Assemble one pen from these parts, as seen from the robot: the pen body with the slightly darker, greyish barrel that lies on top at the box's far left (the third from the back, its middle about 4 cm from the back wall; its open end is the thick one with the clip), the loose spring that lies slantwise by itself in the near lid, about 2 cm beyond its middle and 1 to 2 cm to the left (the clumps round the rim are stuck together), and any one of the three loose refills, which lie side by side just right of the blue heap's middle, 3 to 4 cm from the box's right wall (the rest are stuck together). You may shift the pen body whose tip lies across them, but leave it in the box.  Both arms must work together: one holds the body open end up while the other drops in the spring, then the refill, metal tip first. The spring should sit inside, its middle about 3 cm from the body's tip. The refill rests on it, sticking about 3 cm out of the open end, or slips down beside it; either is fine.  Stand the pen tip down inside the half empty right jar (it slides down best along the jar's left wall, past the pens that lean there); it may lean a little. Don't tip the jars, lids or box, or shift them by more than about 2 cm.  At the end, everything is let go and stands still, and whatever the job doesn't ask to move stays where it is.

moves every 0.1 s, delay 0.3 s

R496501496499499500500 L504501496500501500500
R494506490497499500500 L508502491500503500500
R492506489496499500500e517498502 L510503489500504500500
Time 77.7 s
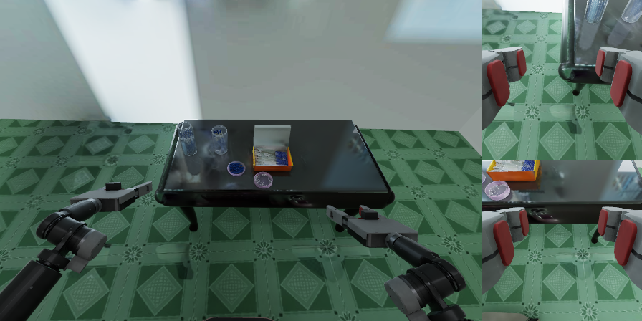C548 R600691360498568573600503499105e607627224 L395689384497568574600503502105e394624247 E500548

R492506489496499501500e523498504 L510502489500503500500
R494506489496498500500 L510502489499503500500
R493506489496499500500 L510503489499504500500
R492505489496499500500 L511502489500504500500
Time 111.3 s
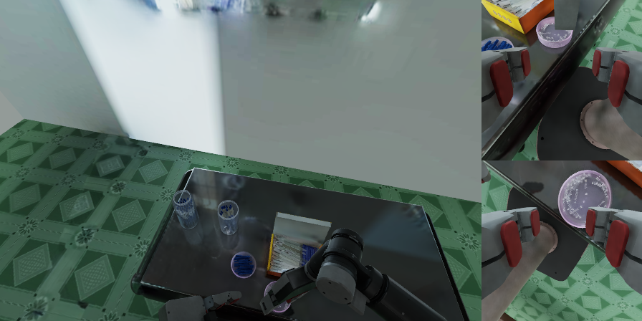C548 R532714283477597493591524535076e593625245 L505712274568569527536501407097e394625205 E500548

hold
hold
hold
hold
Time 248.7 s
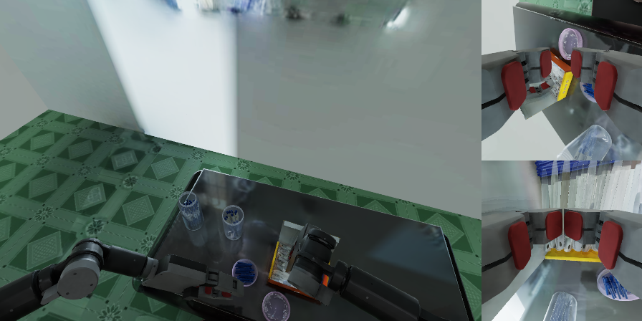C549 R553722325505597524453523415005e586620253 L500692290577564495436577503033e378619252 E500548

hold
R501501499
R500501500
hold
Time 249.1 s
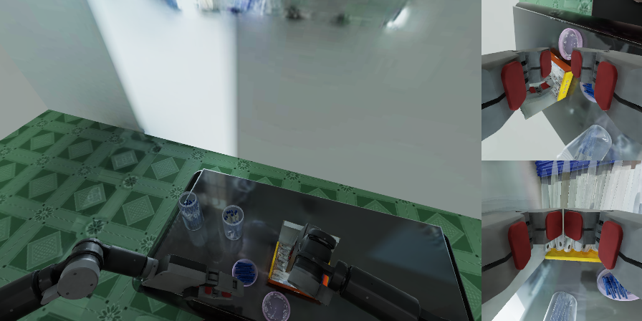C549 R553722325505597524453523415005e586620253 L500692290577564495436577503034e378619252 E500548

hold
hold
hold
hold
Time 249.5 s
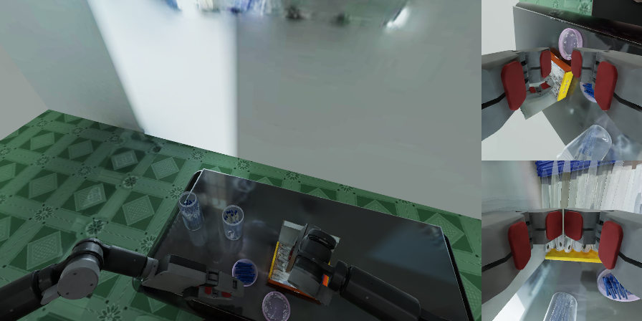C549 R553722325505597524453523415005e586620253 L500692290577564495436577503034e378619252 E500548

hold
hold
hold
hold
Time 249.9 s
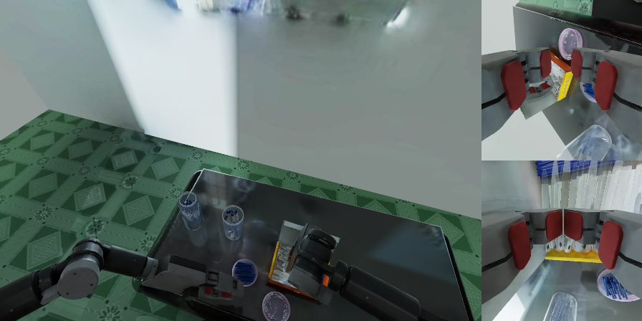C549 R553722325505597524453523415005e586620253 L500692290577564495436577503035e378619252 E500548

hold
hold
R501501499
R502500499
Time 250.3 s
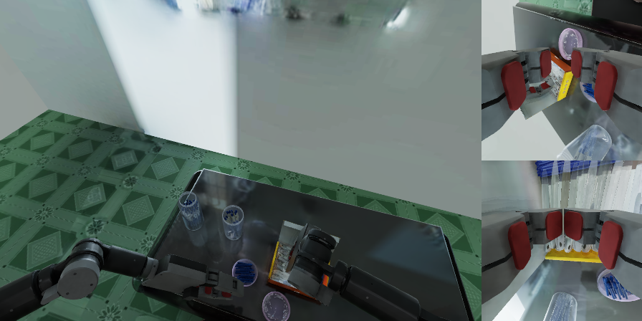C549 R553722325505597524453523415005e586620253 L500692290577564495436577503035e378619252 E500548

R502500499
R502501499
R503501498
R502500499
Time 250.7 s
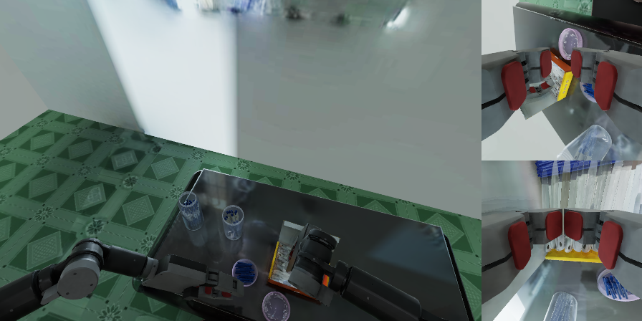C549 R553722325505597524453523415005e586620253 L500692290577564495436577503035e378619252 E500548

hold
hold
hold
hold
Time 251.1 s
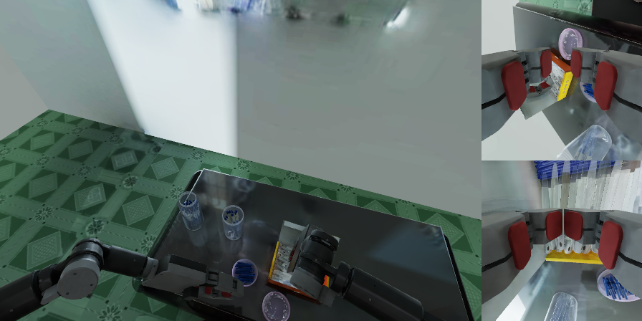C549 R553722324505597524452523415005e587620253 L500692290577564495436577503034e378619252 E500548

hold
hold
hold
hold
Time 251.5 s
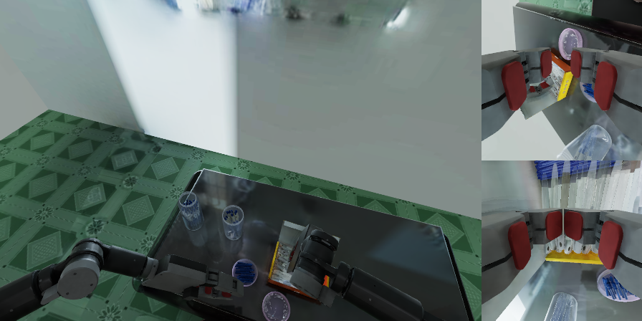C549 R553722324505597524452523415005e587620253 L500692290577564495436577503034e378619252 E500548

hold
hold
R501501499
R502501499
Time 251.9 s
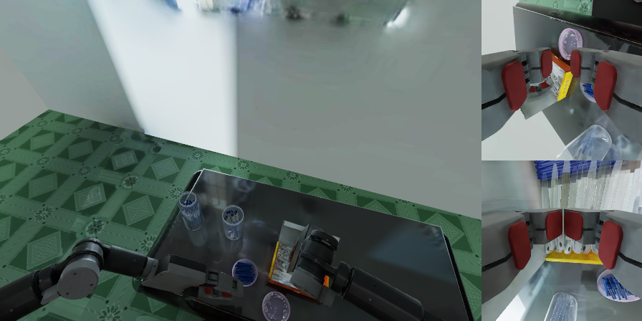C549 R553722324505597524452523415005e587620253 L500692290577564495436577503035e378619252 E500548

R502501499
R502500499
R502500499
hold
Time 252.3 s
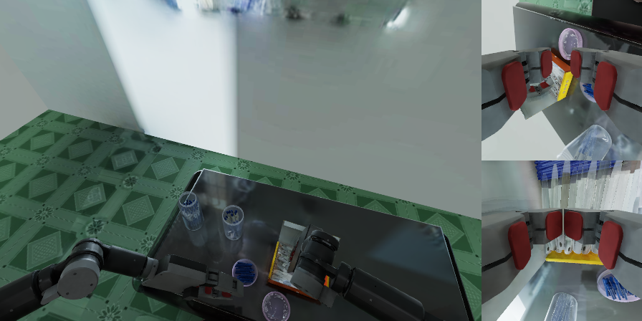C549 R554722324504597524452523415005e587620252 L500692290577564495436577503034e378619252 E500548

hold
hold
hold
hold
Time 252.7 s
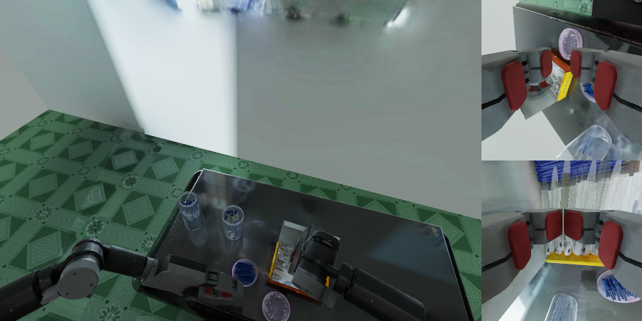C549 R554722324505597524452523415005e588620252 L500692290577564495436577503033e378619252 E500548

hold
hold
hold
hold
